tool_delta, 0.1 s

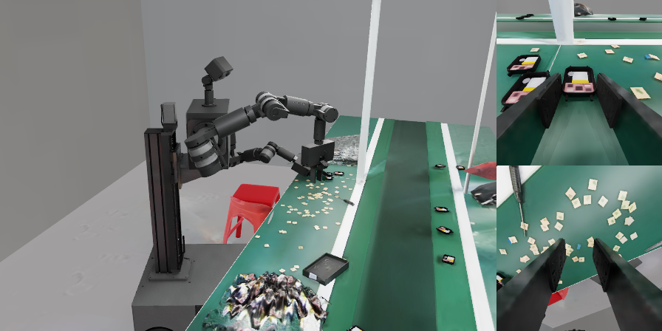R 291 704 1760, -1 100 0, -77 -1 -63, 30. L 380 808 2056, 86 42 -31, -34 0 -94, 38. Base. Head -21 47. Camera 824, 0 34 94, 100 0 0

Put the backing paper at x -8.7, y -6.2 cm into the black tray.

R492509514500500499501 L500500500500500500489 B500500500 E500500
